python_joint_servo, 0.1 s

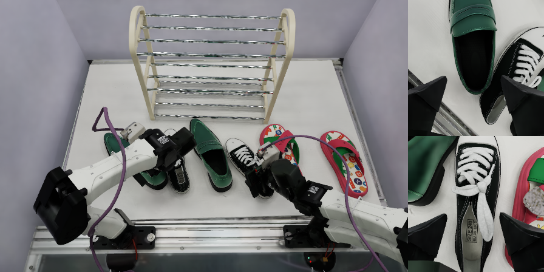R joints 47 52 12 5 12 8, 197 -134 50, 68 44 -58, 55 -83 1, 88. L joints -46 78 56 -73 -42 -96, 204 222 127, 43 50 -75, 75 -66 0, 87. Camera -169 48 948, 50 0 -87, -1 -100 0
right.servo_j([0.829, 0.916, 0.202, 0.086, 0.204, 0.136])
right.gripper.move(0.088)
left.servo_j([-0.799, 1.354, 0.986, -1.276, -0.725, -1.679])
left.gripper.move(0.087)

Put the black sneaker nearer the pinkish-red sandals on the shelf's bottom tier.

right.servo_j([0.813, 0.953, 0.190, 0.176, 0.197, 0.134])
left.servo_j([-0.799, 1.354, 0.986, -1.276, -0.726, -1.679])
